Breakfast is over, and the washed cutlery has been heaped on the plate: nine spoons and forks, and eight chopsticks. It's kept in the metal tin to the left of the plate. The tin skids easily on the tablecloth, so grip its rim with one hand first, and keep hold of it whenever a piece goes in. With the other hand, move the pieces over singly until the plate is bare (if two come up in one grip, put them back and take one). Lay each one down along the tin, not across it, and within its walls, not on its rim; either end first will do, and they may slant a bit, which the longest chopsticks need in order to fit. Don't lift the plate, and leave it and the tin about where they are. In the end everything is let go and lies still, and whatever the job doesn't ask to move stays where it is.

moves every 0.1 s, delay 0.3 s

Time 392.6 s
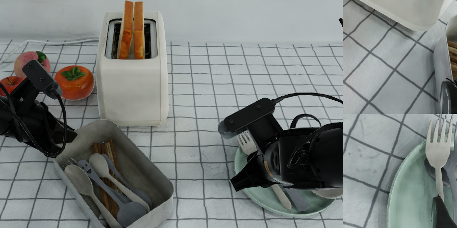C543 R537618346508577563587464533017 L455617358552575541562499422002

R500512504
R500512505
R499510505
R499507504
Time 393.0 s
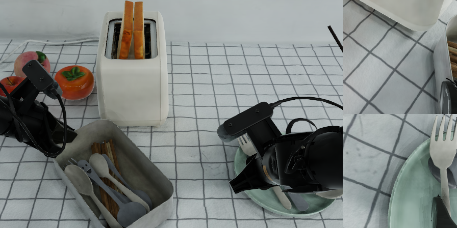C543 R537620346508577563587464533017 L455617358552575541562499422002

R498504504
R498503503
R498503503
R498503503
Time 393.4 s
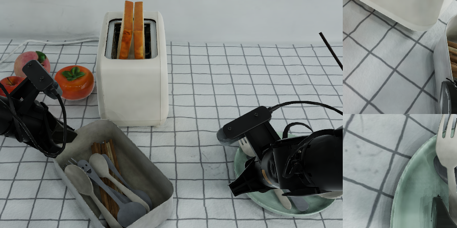C543 R537622347507578562587465534017 L455617358552575541562499422002

R498503503
R498502503
R498502502
R498502502
R498503502
R498503502
R498502502
R498502502
R498503502
R499503502
R498502502
R498503502
R498503502
R498503502
R498503502
R498503502
R498503502
R499502502
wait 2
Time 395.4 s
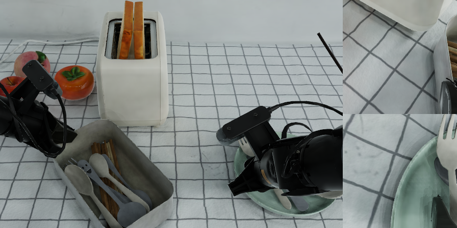C543 R537623347507578562587465534017 L455617358552575541562499422002

hold
R500500500500501500483
R500500500500501500483
R500500500499500500493
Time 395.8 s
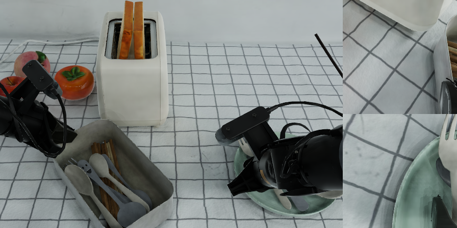C543 R537623348507578562587465534017 L455617358552575541562499422002

R500500499499500500493
R500500499500500500493
R500491499
R501481500
